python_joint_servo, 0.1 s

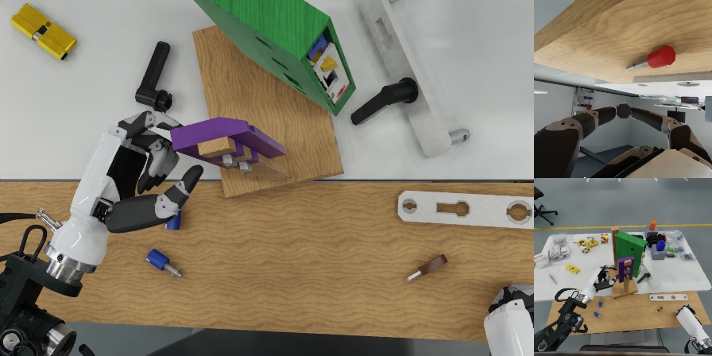R joints -35 -12 77 92 120 -16 -17, 268 -329 57, 68 -53 -51, 57 82 -9, 14, tips -3 119 202, -4 153 207, -13 120 143, -34 125 144, -52 130 146. L joints 2 13 -51 -103 73 21 -2, 370 47 254, 32 -94 13, 95 32 -1, 26, tips 11 112 206, 12 159 211, 20 119 144, 41 125 145, 59 131 146. Camera 317 -162 859, 6 22 -97, 12 -97 -21
right.servo_j([-0.604, -0.216, 1.352, 1.609, 2.092, -0.284, -0.298])
right.gripper.move(0.014)
right.move_thumb(-0.003, 0.119, 0.202)
right.move_index(-0.004, 0.153, 0.207)
right.move_middle(-0.013, 0.120, 0.143)
right.move_ring(-0.034, 0.125, 0.144)
right.move_little(-0.052, 0.130, 0.146)
left.servo_j([0.031, 0.227, -0.885, -1.804, 1.269, 0.359, -0.028])
left.gripper.move(0.026)
left.move_thumb(0.011, 0.112, 0.206)
left.move_index(0.012, 0.159, 0.211)
left.move_middle(0.020, 0.119, 0.144)
left.move_ring(0.041, 0.125, 0.145)
left.move_little(0.059, 0.131, 0.146)

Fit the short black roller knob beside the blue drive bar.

right.servo_j([-0.555, -0.235, 1.328, 1.657, 2.041, -0.252, -0.221])
right.gripper.move(0.000)
right.move_index(-0.004, 0.154, 0.207)
left.servo_j([0.070, 0.278, -0.914, -1.826, 1.241, 0.336, -0.059])
left.gripper.move(0.032)
left.move_thumb(0.011, 0.113, 0.206)
